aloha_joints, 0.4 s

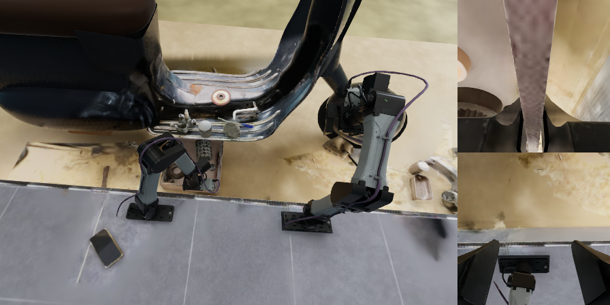R joints -12 85 109 -88 -5 -10, 267 -388 231, 45 -1 -89, -1 -100 1, 87. L joints -43 117 35 -9 -1 47, 168 220 -203, 0 2 -100, -100 1 0, 12. Camera -197 -7 866, 49 2 -87, 6 -100 1
[-0.758, 2.038, 0.610, -0.160, -0.016, 0.816, 0.14, -0.209, 1.479, 1.903, -1.535, -0.085, -0.179, 1.00]

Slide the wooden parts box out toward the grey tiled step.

[-0.776, 2.017, 0.604, -0.165, -0.003, 0.782, 0.00, -0.209, 1.479, 1.903, -1.535, -0.085, -0.179, 1.00]
